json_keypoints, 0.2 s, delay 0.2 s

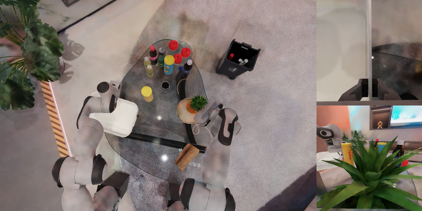R 726 -240 152, 47 80 -38, 86 -50 0, 45. L 684 331 61, 0 0 -100, 99 -11 0, 5. Camera 499 -32 1234, 16 5 -99, 19 -98 -2
{"right": {"points": [670.1, -335.9, 197.4, 698.0, -223.5, 152.3, 753.9, -256.0, 152.1]}, "left": {"points": [684.7, 330.9, 180.5, 696.7, 329.2, 60.5, 672.1, 331.9, 60.6]}}

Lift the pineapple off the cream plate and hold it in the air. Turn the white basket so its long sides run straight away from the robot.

{"right": {"points": [669.9, -335.7, 203.1, 717.0, -234.6, 157.7, 734.3, -244.7, 157.7]}, "left": {"points": [683.1, 325.3, 181.2, 692.8, 323.4, 61.2, 673.0, 326.3, 61.2]}}
